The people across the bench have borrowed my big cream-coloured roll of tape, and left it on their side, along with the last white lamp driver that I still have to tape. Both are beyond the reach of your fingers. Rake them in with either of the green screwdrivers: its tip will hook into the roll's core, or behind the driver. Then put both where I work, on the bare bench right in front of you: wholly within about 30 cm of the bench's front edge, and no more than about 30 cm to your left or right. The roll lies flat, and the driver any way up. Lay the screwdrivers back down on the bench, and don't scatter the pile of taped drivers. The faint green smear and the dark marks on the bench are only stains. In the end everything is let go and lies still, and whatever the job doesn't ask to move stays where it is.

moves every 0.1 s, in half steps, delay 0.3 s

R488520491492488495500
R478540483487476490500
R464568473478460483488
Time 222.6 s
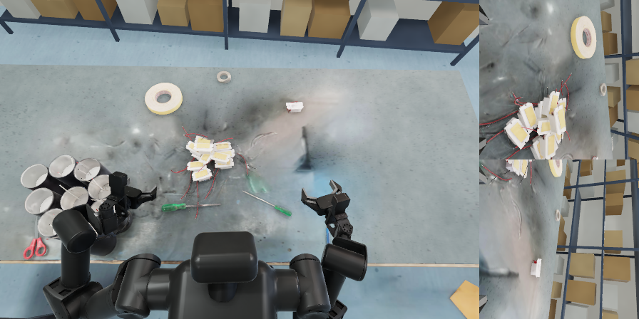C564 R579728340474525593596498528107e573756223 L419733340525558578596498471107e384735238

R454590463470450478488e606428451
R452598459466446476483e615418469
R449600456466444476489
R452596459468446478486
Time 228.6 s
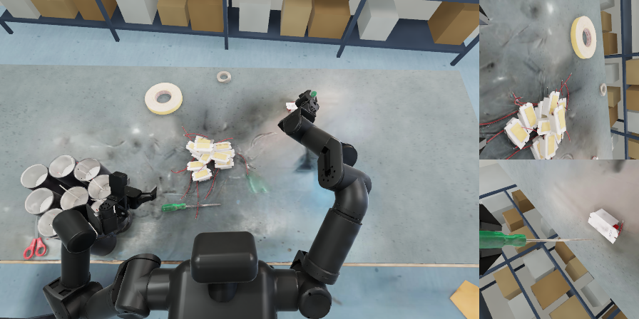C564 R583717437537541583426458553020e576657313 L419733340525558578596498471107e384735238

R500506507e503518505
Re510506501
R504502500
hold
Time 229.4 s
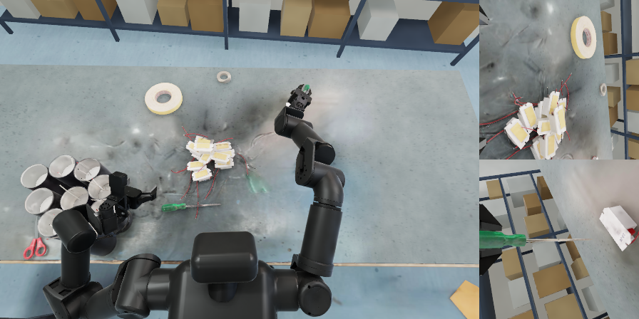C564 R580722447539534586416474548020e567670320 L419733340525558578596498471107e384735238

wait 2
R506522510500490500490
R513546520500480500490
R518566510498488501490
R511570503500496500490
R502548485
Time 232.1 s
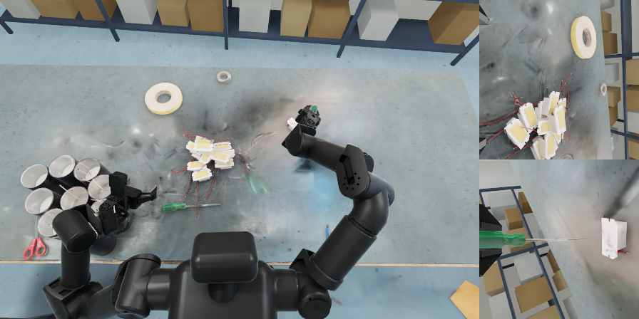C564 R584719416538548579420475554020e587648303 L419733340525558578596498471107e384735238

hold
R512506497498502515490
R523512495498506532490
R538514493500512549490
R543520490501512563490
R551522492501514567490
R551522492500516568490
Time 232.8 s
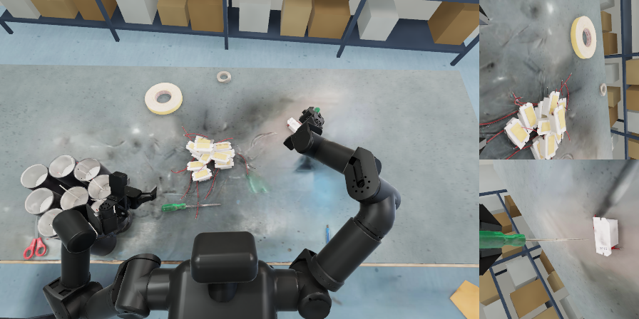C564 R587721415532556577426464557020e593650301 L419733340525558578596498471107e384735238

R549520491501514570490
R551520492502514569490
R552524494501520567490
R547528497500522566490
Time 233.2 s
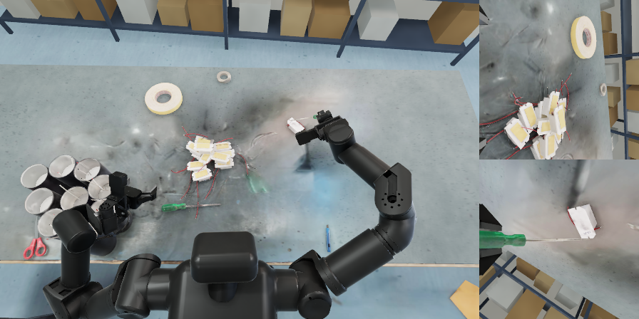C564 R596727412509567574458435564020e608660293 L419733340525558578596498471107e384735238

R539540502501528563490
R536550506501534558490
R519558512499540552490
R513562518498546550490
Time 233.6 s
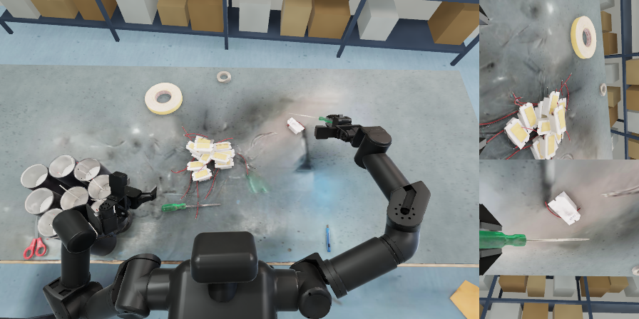C564 R605732411486565575504425566020e616671288 L419733340525558578596498471107e384735238

R498566520495550545490
R494568525495554541490
R485566526495552541490
R487566524494552539490
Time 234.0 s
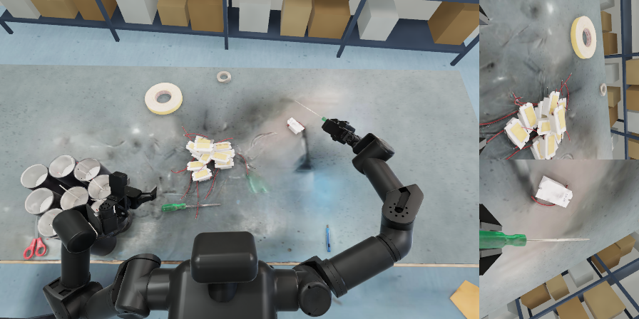C564 R610743414487559580554436556020e616679290 L419733340525558578596498471107e384735238

R491566524494552539490
R488566526495552541490
R492568526495554541490
R490570525495554541490
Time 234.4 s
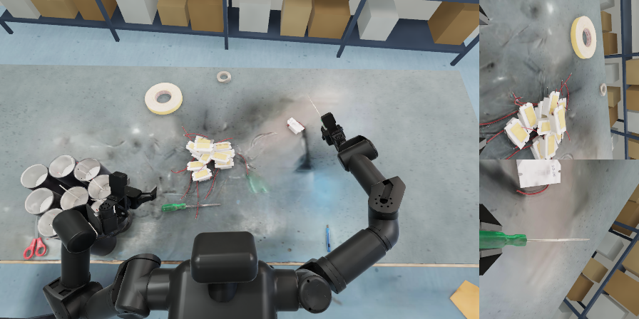C564 R609755419501560580588461528020e611685297 L419733340525558578596498471107e384735238

R492566521495546534490
R493560519494538529490
R496550509496522517490
R498542504500506504490
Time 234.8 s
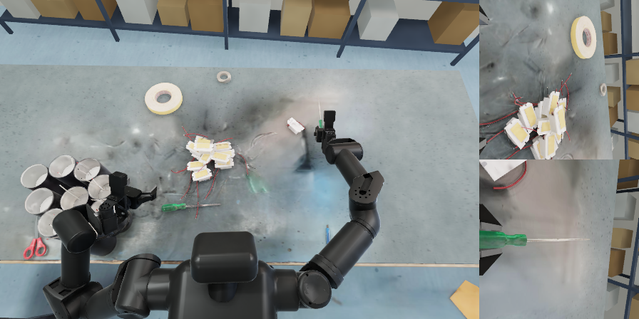C564 R608768425513565575599490491020e602695306 L419733340525558578596498471107e384735238

R498526501501502502522
R497510499500500500522
R496502500500500500518
R496502500500500500505
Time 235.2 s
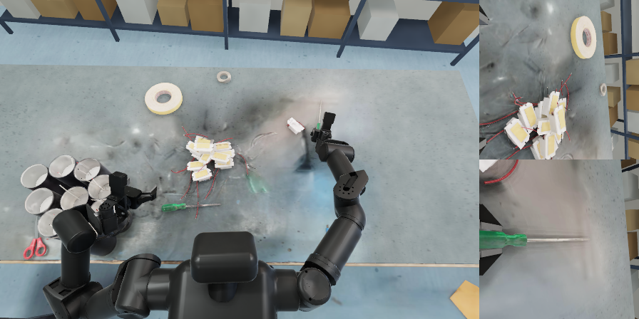C564 R608777426516567572598500478021e595702310 L419733340525558578596498471107e384735238

hold
hold
hold
hold
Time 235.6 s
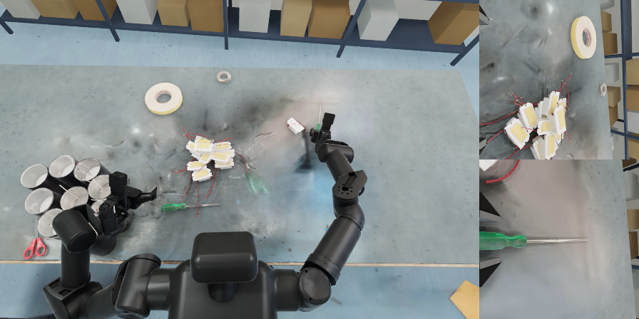C564 R608778426516567572598500478040e595702310 L419733340525558578596498471107e384735238

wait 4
R500474500
R500448500
R469428507507482500523
R433426509514464501523
R406452508520452502540
R401478507522448501533
R425498499513460499534
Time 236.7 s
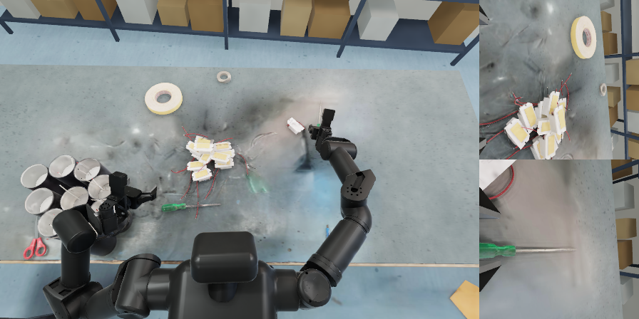C564 R602768427510565575599500487054e599697308 L419733340525558578596498471107e384735238

R450504498509472499520
R479502501504486500510
R496506498
R503502498
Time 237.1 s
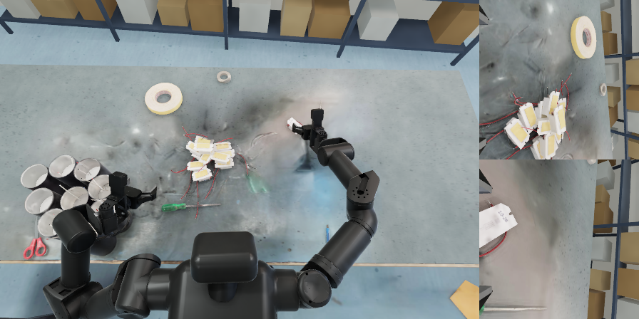C564 R584762429484554582598501519099e602696306 L419733340525558578596498471107e384735238

R503502498
R503502498
R503502498
R503502498
R504502500
R504502500
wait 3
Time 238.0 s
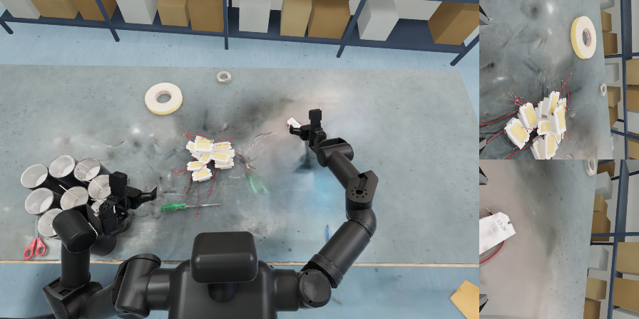C564 R582763429481553582597500523106e601696306 L419733340525558578596498471107e384735238

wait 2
R490518511500496500500
R483536522497490499500
R483560522497492499500
R492570521499496498500
R497562511
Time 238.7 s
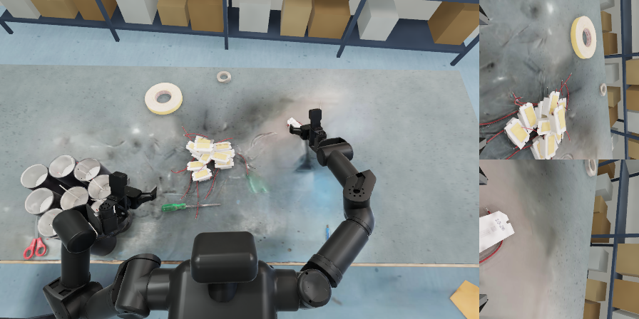C564 R581764431478554582597501525106e599698308 L419733340525558578596498471107e384735238

R500546504
R506522501500502500460
R500508500500502500460
R500498500500502500460
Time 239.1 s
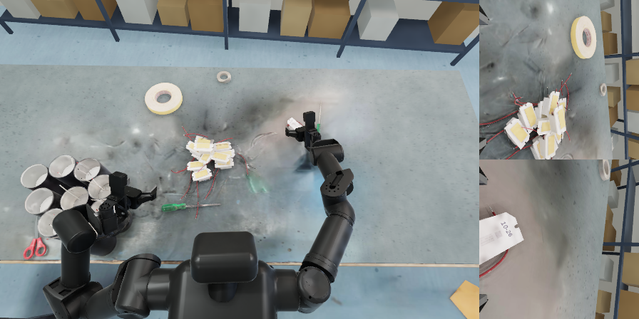C564 R579776434476555580596500529106e587707313 L419733340525558578596498471107e384735238

R500498500500500500460
R503498501501500502460
R503500501500500500460
R500500500500500500460
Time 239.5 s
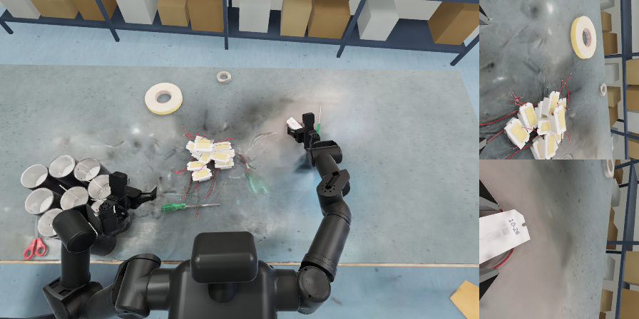C564 R578778434476555580596500529059e585709313 L419733340525558578596498471107e384735238

R498498501501500502460
R498498501501500502460
R504462488
R509428476
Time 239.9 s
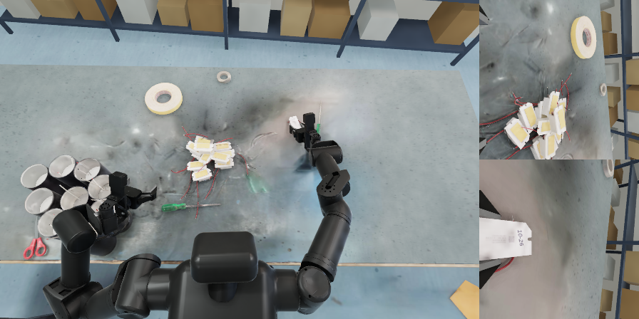C564 R579778434476555580596500529043e586708313 L419733340525558578596498471107e384735238

R515408474
R506416475
R501452486
R502482496
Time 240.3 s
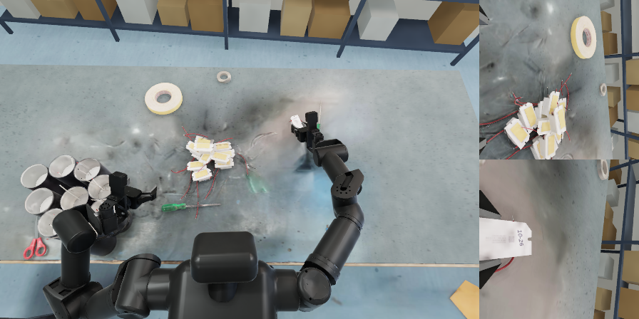C564 R580770431476555580596500528043e595702310 L419733340525558578596498471107e384735238

R500500500
hold
hold
hold
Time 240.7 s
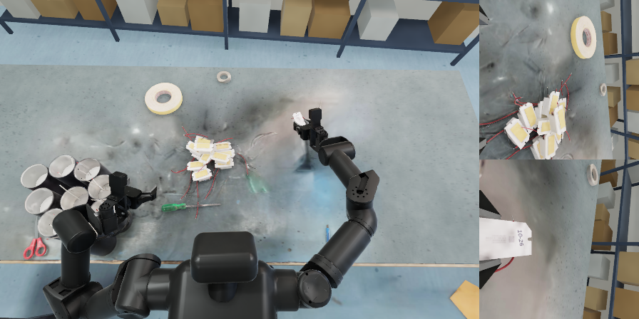C564 R580762428475554580596501529043e602695306 L419733340525558578596498471107e384735238

hold
R492498472
R483494445500498500490
R472486409500494500490
R463480387500492500490
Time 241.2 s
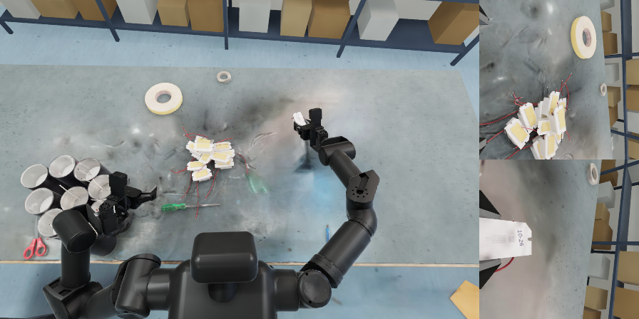C564 R580762427476555580596500529043e603695304 L419733340525558578596498471107e384735238

R457482376501492502490
R454484376501492502490
R453488374499490503490
R453490374499490503490
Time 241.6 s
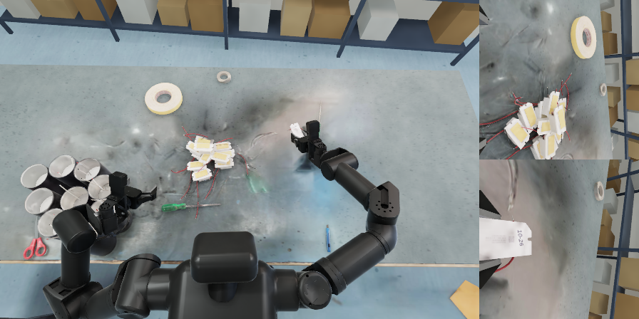C564 R575760408474555579595499532043e615691292 L419733340525558578596498471107e384735238

R453494374501492502490
R451498375500492500490
R448504377498490501490
R446506378499490503490
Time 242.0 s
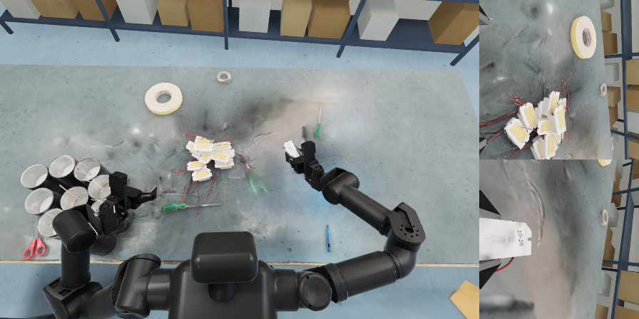C564 R565758383469555578593499538043e624690275 L419733340525558578596498471107e384735238

R448514377499490503490
R445520376498490501490
R443524377498492501490
R440524380498490504490
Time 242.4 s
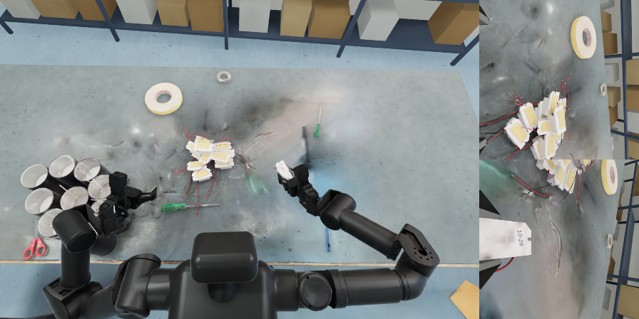C564 R555759358463554576590499544043e628691260 L419733340525558578596498471107e384735238

R442530378497490502490
R443530377497492502490
R457550407495494503490
R472570440495496503490
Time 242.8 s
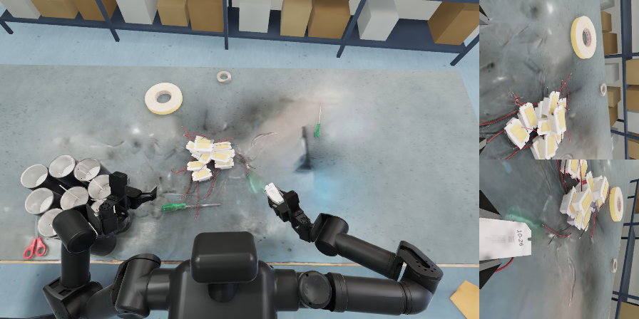C564 R544763334458554573586498551043e629693251 L419733340525558578596498471107e384735238

R488566470
R498554485
R501526497
R498510497
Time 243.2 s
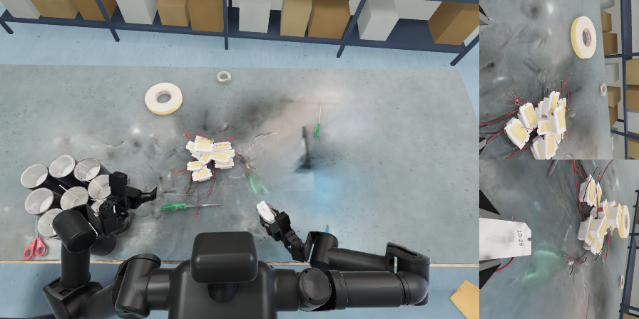C564 R536773318455554571584500554043e629696255 L419733340525558578596498471107e384735238

hold
hold
hold
hold
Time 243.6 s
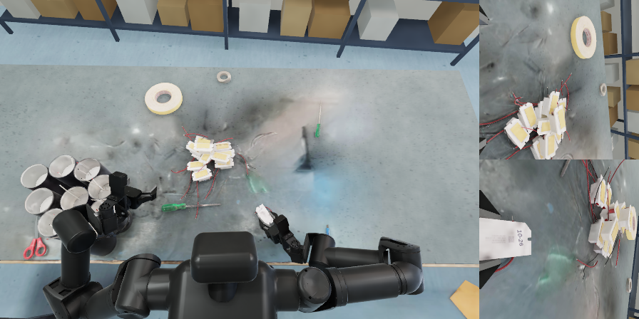C564 R536778317454555570584500554043e628697260 L419733340525558578596498471107e384735238

R500498500500500500522
R500498500500500500522
R500498500500500500519
R500500500500500500506
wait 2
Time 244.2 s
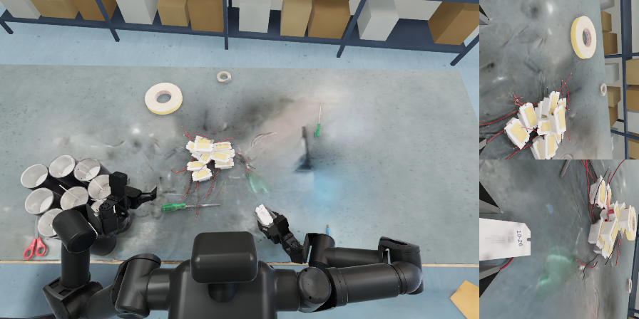C564 R536778317454555570584500554061e628697260 L419733340525558578596498471107e384735238

hold
R501474502
R501450502
R508414516503500501511
R518392529503500501511
R531388551506502501530
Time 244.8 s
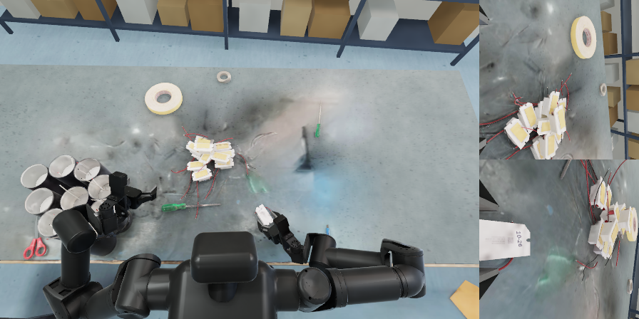C564 R536775316454556569584500555064e628696255 L419733340525558578596498471107e384735238

R541396566507502500524
R536422558506502499525
R524442544506502499514
R513472520504500500507
